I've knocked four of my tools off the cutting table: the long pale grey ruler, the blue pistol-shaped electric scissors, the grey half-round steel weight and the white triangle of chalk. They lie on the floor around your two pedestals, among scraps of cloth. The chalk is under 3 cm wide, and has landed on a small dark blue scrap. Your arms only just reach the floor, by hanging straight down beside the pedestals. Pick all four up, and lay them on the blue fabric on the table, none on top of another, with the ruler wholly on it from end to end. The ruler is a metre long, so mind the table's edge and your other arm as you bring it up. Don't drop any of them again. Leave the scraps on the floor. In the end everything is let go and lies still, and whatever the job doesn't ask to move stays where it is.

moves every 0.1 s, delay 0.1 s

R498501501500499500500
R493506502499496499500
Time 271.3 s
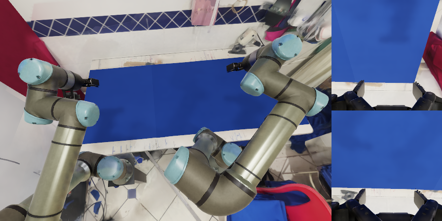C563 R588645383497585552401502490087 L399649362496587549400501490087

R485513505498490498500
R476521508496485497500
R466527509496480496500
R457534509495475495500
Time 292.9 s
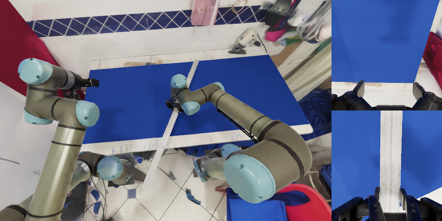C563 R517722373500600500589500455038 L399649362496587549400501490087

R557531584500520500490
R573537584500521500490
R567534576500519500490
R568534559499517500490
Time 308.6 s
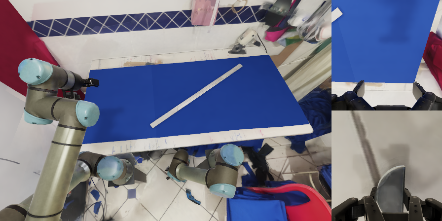C563 R509964278503600496583500556050 L399649362496587549400501490087

hold
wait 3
R498497498499498500490
R492491493499494500490
R482480484500486500490
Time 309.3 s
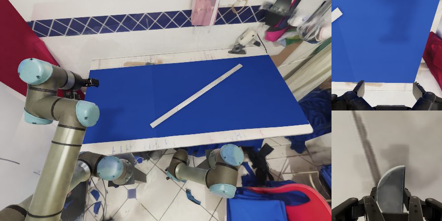C563 R509963277504600495582500558050 L399649362496587549400501490087

R473468472501479500490
R468455460501472500490
R468443446501467500490
R472431432501462500490
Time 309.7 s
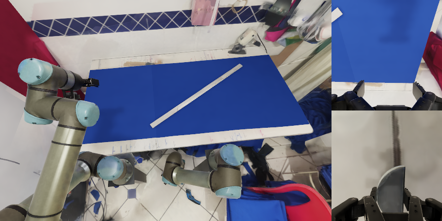C563 R499949264505600497560499580050 L399649362496587549400501490087

R481421419501459500490
R494413410501458500490
R510407405501457500490
R528404406501457500490
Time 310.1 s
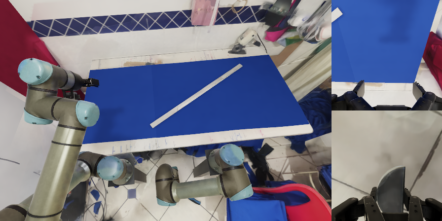C563 R497919233506600502512498599050 L399649362496587549400501490087

R543403412501457500490
R555406422501460500490
R562412434501463500490
R563423449501468500490
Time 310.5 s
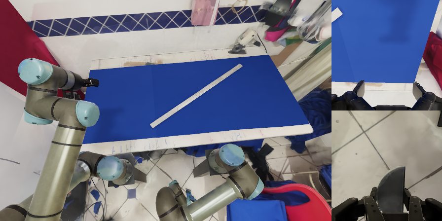C563 R516885204504600506462496592050 L399649362496587549400501490087

R557436464501473500490
R545452476501480501490
R528470487500488501490
R512487494500495500490
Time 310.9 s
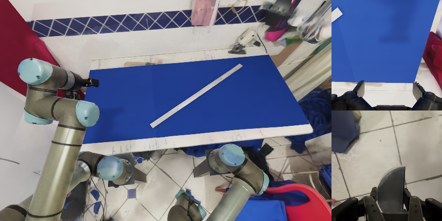C563 R534866194502600508438495578050 L399649362496587549400501490087

R502496499
hold
hold
hold
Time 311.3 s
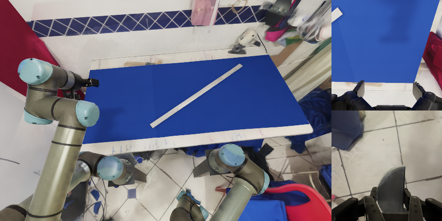C563 R535865194503600508437496578050 L399649362496587549400501490087

hold
R497497499
R488489499499502500490
R475478499499504500490
R460464501499507500490
R448452503500510501490
R439440509499512501490
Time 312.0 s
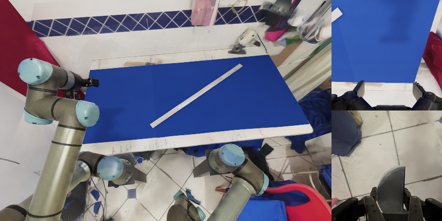C563 R523854194503600507443496582050 L399649362496587549400501490087

R433431517499514501490
R430421527499515500490
R430414537499517500490
R435408547499518500490
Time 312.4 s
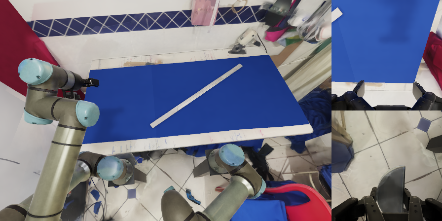C563 R498827201504600505459497591050 L399649362496587549400501490087

R442405557499518501490
R451402566499519501490
R462403573499519501490
R475407576498520501490
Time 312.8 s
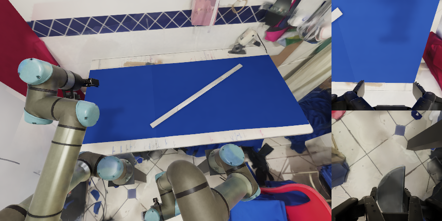C563 R479793224504600503482498598050 L399649362496587549400501490087

R489412576499519501490
R501418575499519501490
R511425571499518501490
R519434565499518501490
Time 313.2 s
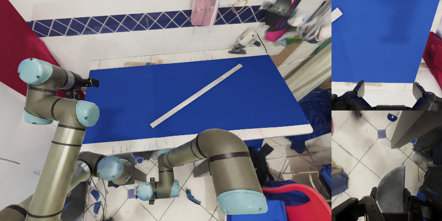C563 R477762251503600500506499600050 L399649362496587549400501490087

R525443556499516501490
R528452547500515501490
R528461539499513501490
R526469531500512501490
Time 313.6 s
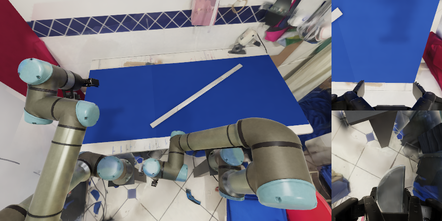C563 R486744269502600499525500597050 L399649362496587549400501490087

R523477524499509501490
R518484516500507501490
R511491510500504500490
R505497504
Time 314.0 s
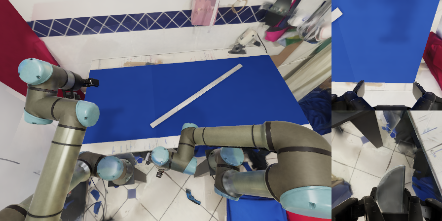C563 R492737276501600498534501594050 L399649362496587549400501490087

R501500501
hold
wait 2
R494499505500501500490
R479496517500505500490
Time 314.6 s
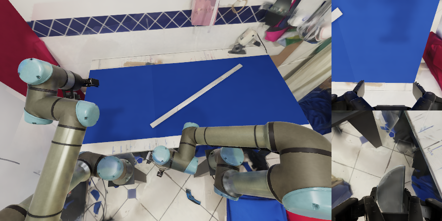C563 R493737276501600499534501594050 L399649362496587549400501490087

R457493535499510499490
R438493555499515499490
R426497572499518499490
R422504587500521499490
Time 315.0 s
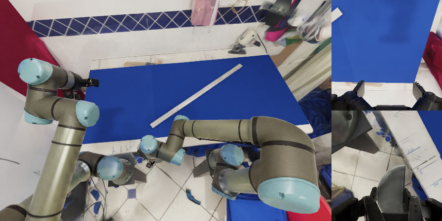C563 R473734293501600498549501587050 L399649362496587549400501490087

R423512598499522498490
R431519604499522498490
R442525602499520498490
R456527591499518498490
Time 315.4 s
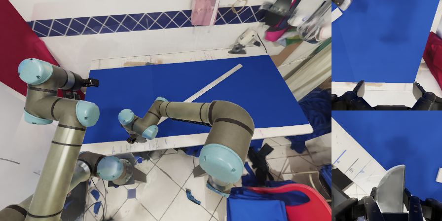C563 R446740328502600497570501571050 L399649362496587549400501490087

R470525573499514499490
R484518547500509499490
R493509521500504500490
R498503505
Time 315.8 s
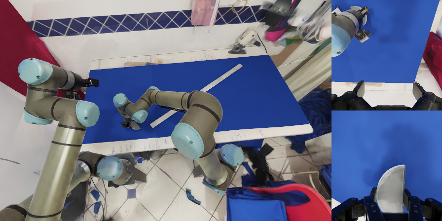C563 R437746348503600496579500561050 L399649362496587549400501490087

hold
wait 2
R501507500
R501512500
R501515500
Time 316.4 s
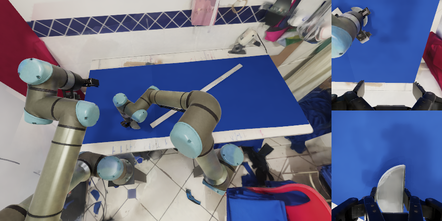C563 R437748348503600496579500561050 L399649362496587549400501490087

R500510500
R500507500
R500506500
R500505500500500500518
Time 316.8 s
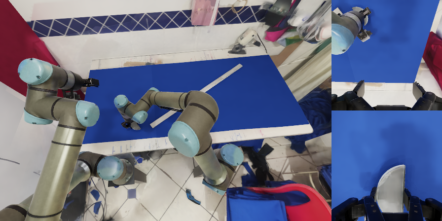C563 R437751348503600496579500561050 L399649362496587549400501490087

R501503499500500500518
R501501499500500500518
R501501499500500499512
hold
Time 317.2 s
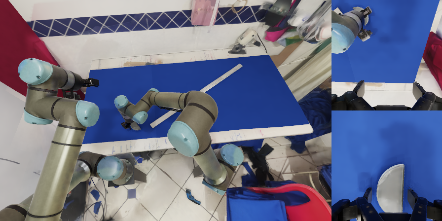C563 R437752348503600496579500561068 L399649362496587549400501490087

hold
hold
hold
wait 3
R500494500500500500519
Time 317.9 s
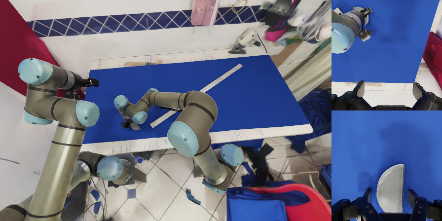C563 R437752348504600496579500561068 L399649362496587549400501490087

R500488500500500500519
R500482500500500501518
R499479501500500501505
R499480501
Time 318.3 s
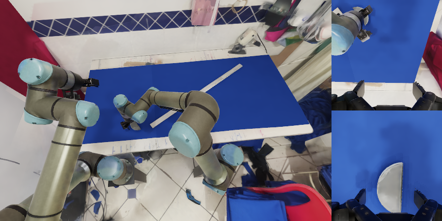C563 R437748348503600495579500561087 L399649362496587549400501490087

R499480502
R499486502
R499492502
R499497501
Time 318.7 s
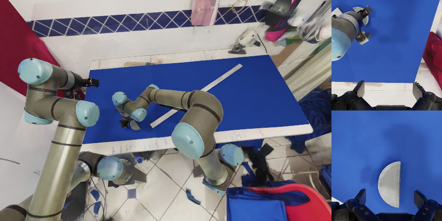C563 R437743348504600495579500561087 L399649362496587549400501490087

R499497501
R499497501
R499497501
R499498501
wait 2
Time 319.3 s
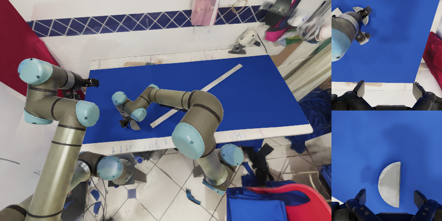C563 R437743348503600496579500561087 L399649362496587549400501490087

hold
R502498494
R508496477501503500500
R518495451501507500500
R529494428501511500500
R541494412501513500500
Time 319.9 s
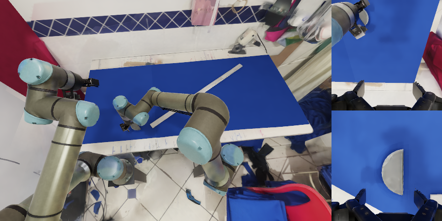C563 R443741334503600496583500555087 L399649362496587549400501490087

R552496404501515500500
R562500403501516500500
R568504409501516500500
R569508418501515500500
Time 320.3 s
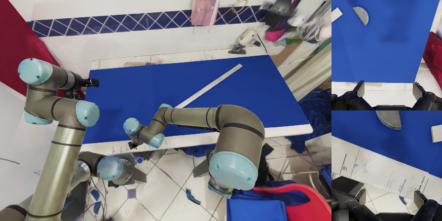C563 R464740301502600497592499538087 L399649362496587549400501490087

R564510432501513500500
R552510450500510500500
R534507470500506500500
R516504487500503500500
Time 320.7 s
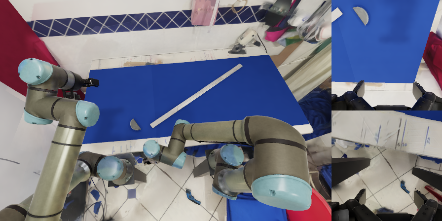C563 R484743282501600497597499525087 L399649362496587549400501490087

R505502496
hold
hold
hold
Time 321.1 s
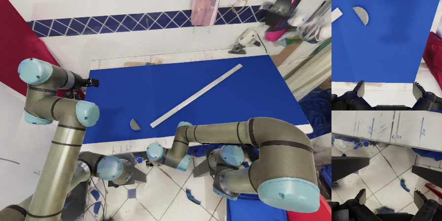C563 R485744280501600498597499525087 L399649362496587549400501490087

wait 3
R499502498
R495508493
R489517486500498500500
R483527477500497500500
R479536468500496499500
R479546458501496499500
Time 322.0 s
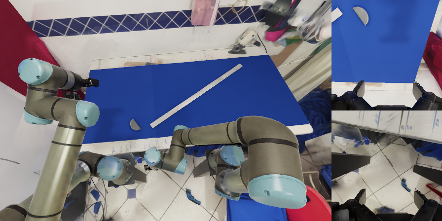C563 R481752273502600498596499527087 L399649362496587549400501490087

R481556450501495498500
R486566442501494499500
R493574435501494499500
R504581430502493499500
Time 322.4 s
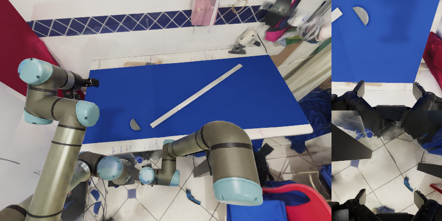C563 R476775253503600499594497534087 L399649362496587549400501490087

R516586428502493498500
R528589430502493499500
R540590434501494499500
R550588440502494499500
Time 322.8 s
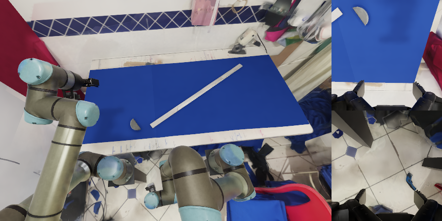C563 R485806228504600502591495542087 L399649362496587549400501490087

R557584449502494499500
R561577458502494500500
R561569469501495500500
R557559478501496500500
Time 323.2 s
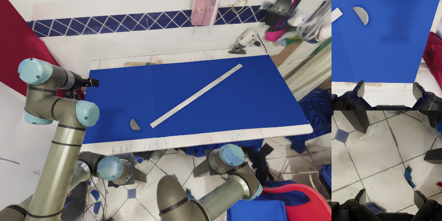C563 R507834212504600504587494548087 L399649362496587549400501490087

R549548486501497500500
R538535491
R524521495501498500500
R510509498
